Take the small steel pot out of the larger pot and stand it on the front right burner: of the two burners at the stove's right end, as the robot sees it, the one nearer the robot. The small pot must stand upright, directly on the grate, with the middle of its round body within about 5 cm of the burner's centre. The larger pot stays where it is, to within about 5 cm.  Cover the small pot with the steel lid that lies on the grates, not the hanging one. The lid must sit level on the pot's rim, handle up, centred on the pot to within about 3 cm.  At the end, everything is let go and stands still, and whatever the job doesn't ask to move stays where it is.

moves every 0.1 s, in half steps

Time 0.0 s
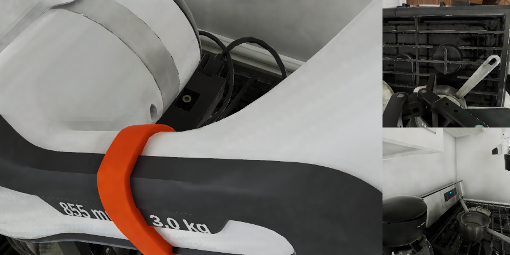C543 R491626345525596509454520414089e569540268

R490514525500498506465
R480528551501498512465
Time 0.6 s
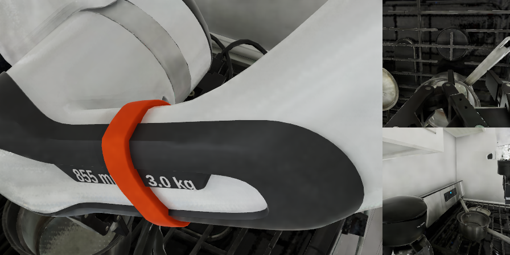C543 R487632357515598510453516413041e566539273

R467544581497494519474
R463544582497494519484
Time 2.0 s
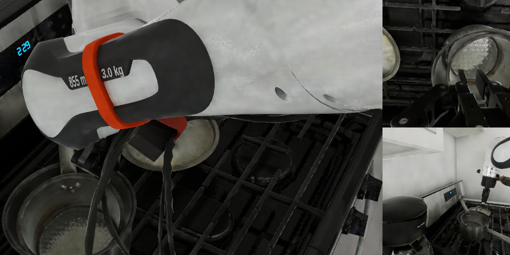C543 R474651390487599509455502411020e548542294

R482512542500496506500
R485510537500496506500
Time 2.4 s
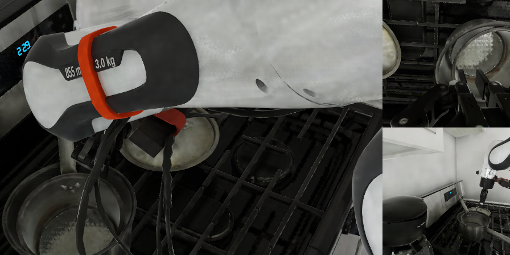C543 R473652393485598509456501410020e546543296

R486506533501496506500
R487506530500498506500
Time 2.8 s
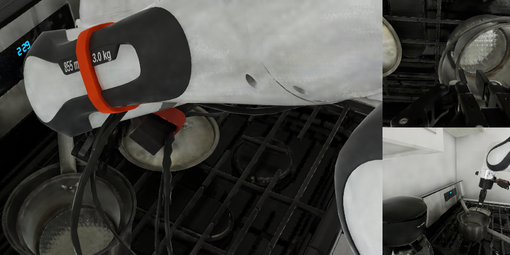C543 R472654395483598508456500410020e545544298

R492498518
R492498517
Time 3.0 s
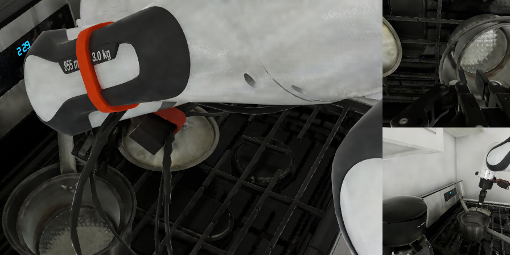C543 R472654395483598508456500410020e545544298

R493498514
R493498514
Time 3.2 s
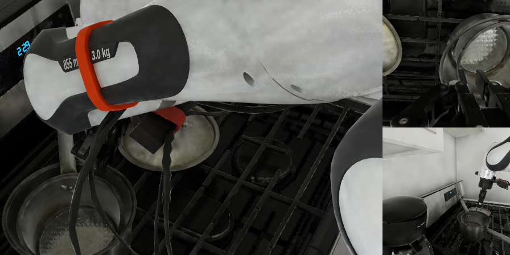C543 R472654396482598508457500410020e545544298

R495498514
R496500509
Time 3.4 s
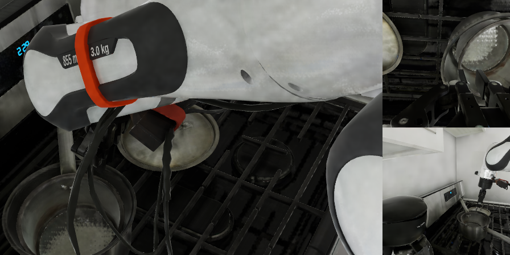C543 R471653397482598509457500410020e544544299

R497500505
hold
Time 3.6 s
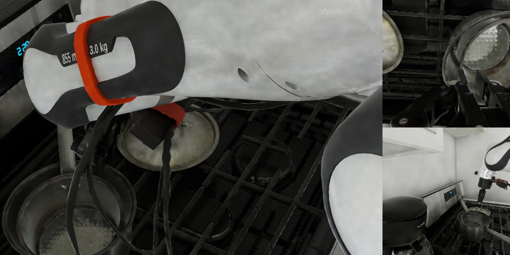C543 R471654397481598509457500410020e544545299

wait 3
R496528501500502500500
R490556502500506500500
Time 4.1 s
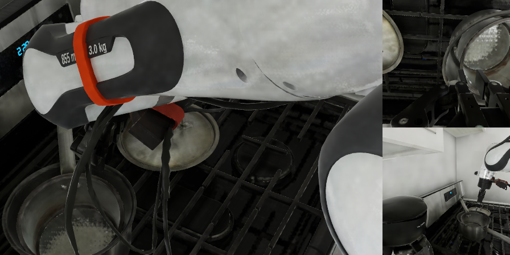C543 R471654398481598509457500410020e543545300

R487578505
R485592504
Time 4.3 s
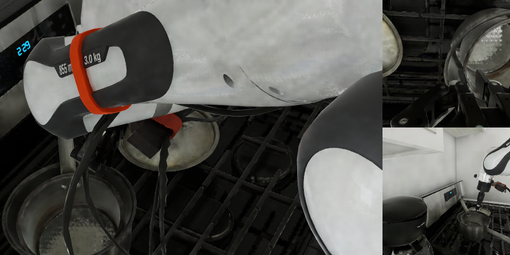C543 R470660399481598509455500410020e541546302

R484582500
R485568498
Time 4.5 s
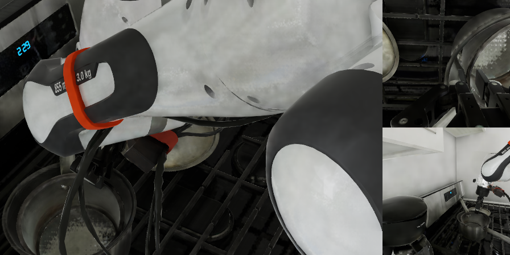C543 R469667399482598509455500411020e538548305

R489546497
R491530496
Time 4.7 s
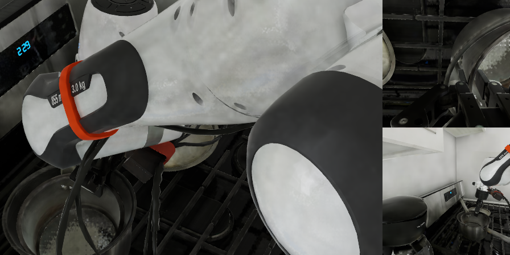C543 R469671399482598509455500411020e536550307

R493516498
R493510498
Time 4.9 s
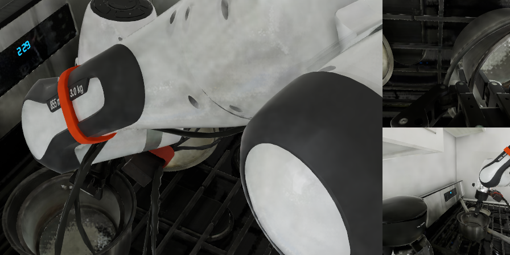C543 R468672399482598509455500411020e536550307

R495504497502500501481
R495502497502500501481
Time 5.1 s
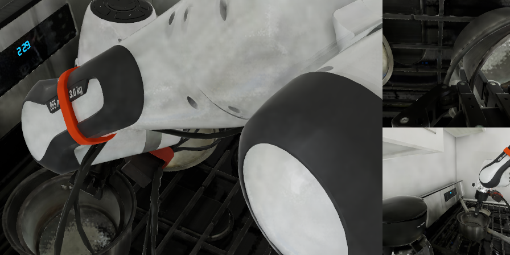C543 R468672400482598509455500411012e536550307

R497502497500500500483
R497502495500500500493
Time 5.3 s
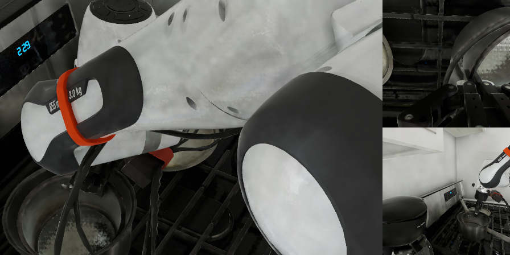C543 R468672400482598509455500411004e535550307

R499500496
R499500496
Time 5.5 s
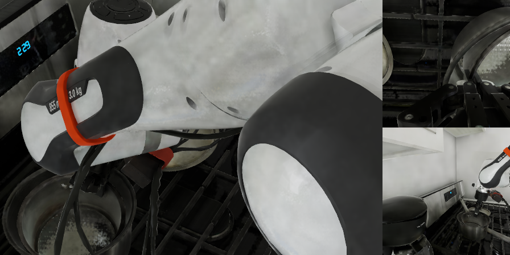C543 R468672399482598509455500411004e535550307

R499500496
R499500496
hold
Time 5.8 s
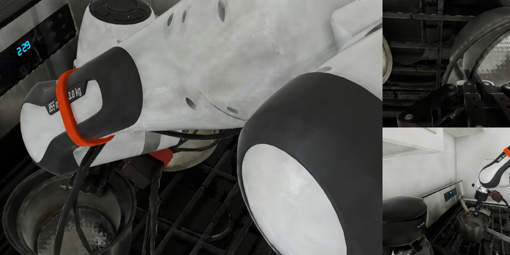C543 R468672399482598509455500411004e535550307

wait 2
R500472508
R497444519
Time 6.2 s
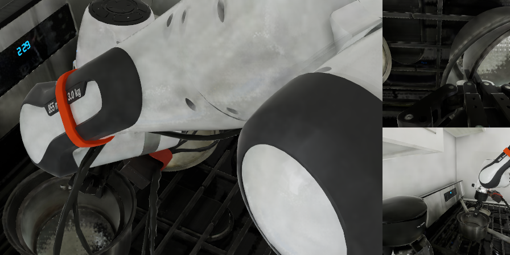C543 R467672399482598509455500411004e535550307

R497400521
R497360519
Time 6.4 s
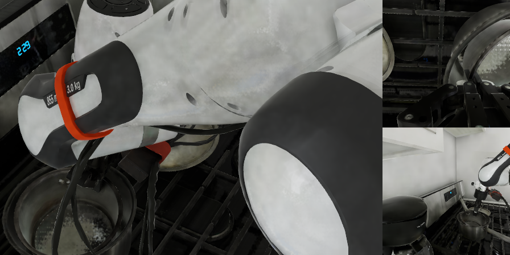C543 R467669401482598509455500411004e536550307

R501326512
R505356505
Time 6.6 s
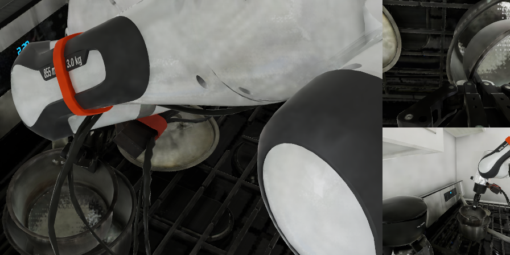C543 R466658402481598509455500411004e538548305

R508352500
R512398499
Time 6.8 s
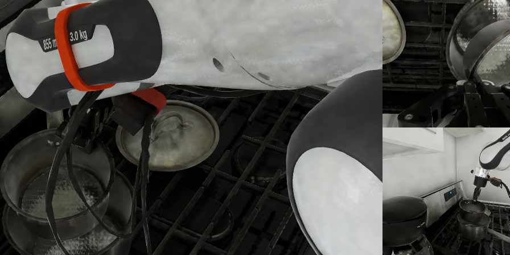C543 R466650402480598510455500411004e541546302

R512432499
R511460501
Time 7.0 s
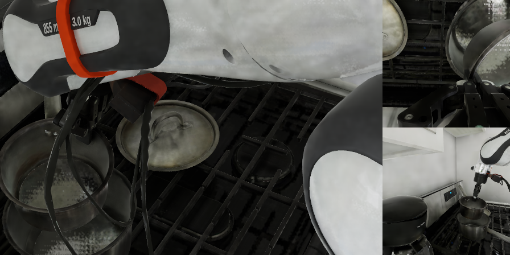C543 R466646402480598510455500411004e542546301

R511474501
R509476504
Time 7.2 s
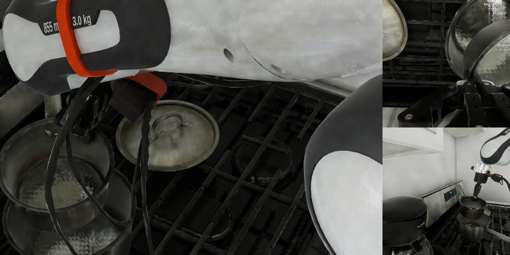C543 R466646402481598509455500411004e542546301

R509476504
R507476502
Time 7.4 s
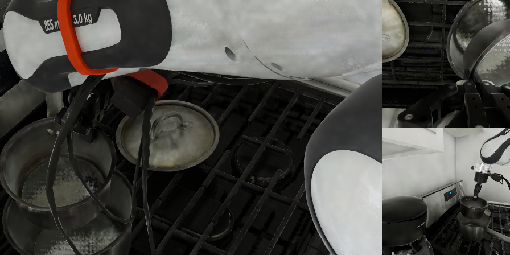C543 R467645402482598509455500411004e542546301

R502480501
R501486498
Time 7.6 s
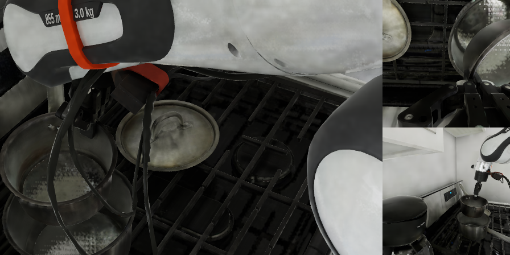C543 R467644402482598509455500411004e543545301

R499492496
hold
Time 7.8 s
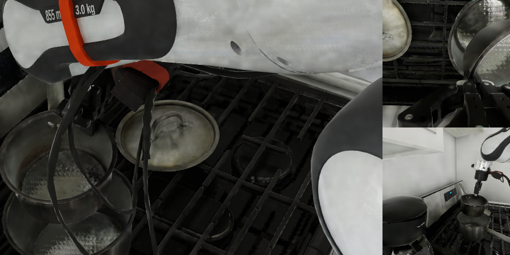C543 R467642402482598509454500411004e543545300

hold
R500504498
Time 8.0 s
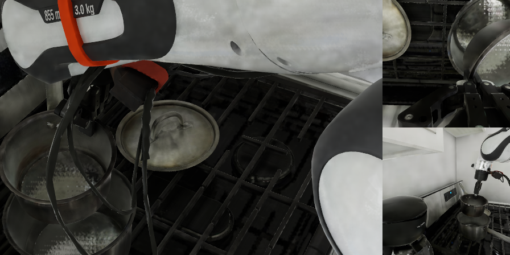C543 R467642402482598509455500411004e543545300

hold
R500504500
R500504500
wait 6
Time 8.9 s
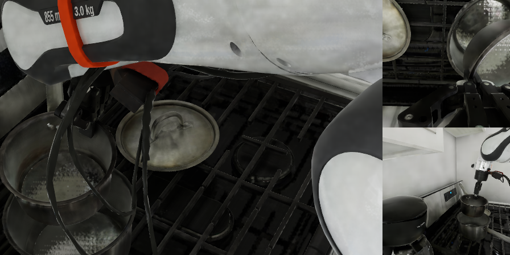C543 R467643402482598509455500411004e543545300

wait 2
R523500519
R549500537498500500496
